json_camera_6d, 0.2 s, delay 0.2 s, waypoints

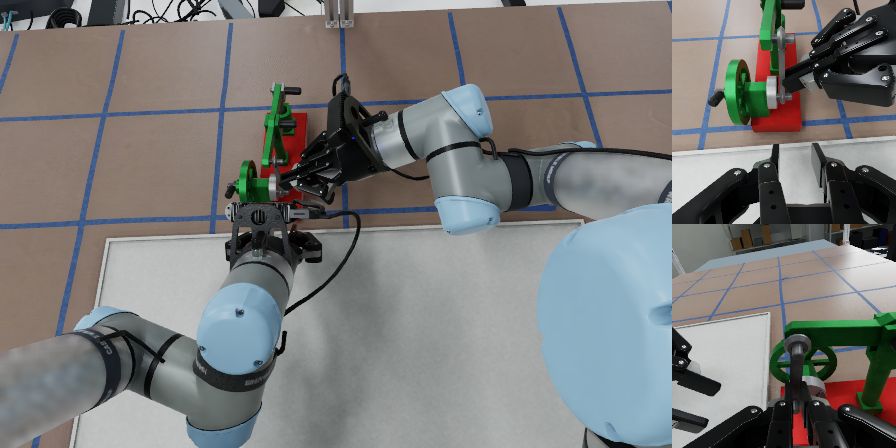R -79 -70 788, -85 26 46, 3 -85 53, 10. L -83 13 751, 4 -31 95, 100 2 -4, 33. Camera 792, -4 -41 -91
{"right": {"position": [-0.079, -0.070, 0.788], "rotation": [-0.530, -0.460, -0.713, 0.029, -0.850, 0.527], "gripper": 0.010}, "left": {"position": [-0.083, 0.013, 0.751], "rotation": [0.003, -0.951, -0.310, 0.999, 0.017, -0.042], "gripper": 0.033}}

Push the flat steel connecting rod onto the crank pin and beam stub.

{"right": {"position": [-0.080, -0.068, 0.789], "rotation": [-0.535, -0.461, -0.708, 0.029, -0.848, 0.530], "gripper": 0.003}, "left": {"position": [-0.084, 0.013, 0.752], "rotation": [-0.005, -0.949, -0.315, 0.999, 0.009, -0.043], "gripper": 0.033}}
